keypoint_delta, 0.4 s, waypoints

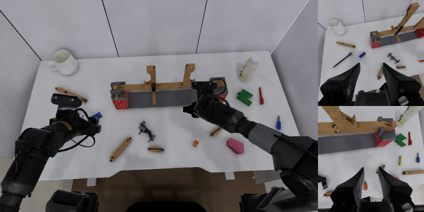R 156 686 319, 17 91 38, 99 -14 -10, 36. L -241 595 248, 10 81 58, 99 1 -17, 59. Camera 834, -2 90 44, 100 2 0

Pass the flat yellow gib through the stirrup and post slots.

R568506505502513462510509457 L500494498506497502497498504
